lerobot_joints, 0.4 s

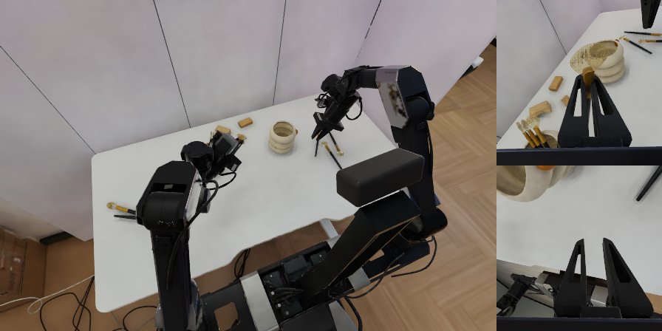R joints 1 136 -102 56 25 19, 402 -254 121, 0 41 -91, -31 -86 -40, 20. L joints -25 124 -42 -74 -33 22, 402 44 226, 53 -84 -14, -83 -47 -31, 8. Camera -44 193 802, 51 -21 -83, -37 -93 0
{"right_j1.pos": 1.4, "right_j2.pos": 136.5, "right_j3.pos": -102.3, "right_j4.pos": 56.5, "right_j5.pos": 25.0, "right_j6.pos": 19.4, "right_grip.pos": 20, "left_j1.pos": -25.0, "left_j2.pos": 124.2, "left_j3.pos": -42.1, "left_j4.pos": -73.6, "left_j5.pos": -32.7, "left_j6.pos": 22.1, "left_grip.pos": 8}

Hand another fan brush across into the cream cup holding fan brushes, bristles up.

{"right_j1.pos": -2.0, "right_j2.pos": 131.0, "right_j3.pos": -89.0, "right_j4.pos": 40.7, "right_j5.pos": 13.3, "right_j6.pos": 14.1, "right_grip.pos": 21, "left_j1.pos": -18.9, "left_j2.pos": 120.9, "left_j3.pos": -47.0, "left_j4.pos": -61.0, "left_j5.pos": -28.5, "left_j6.pos": 14.4, "left_grip.pos": 0}
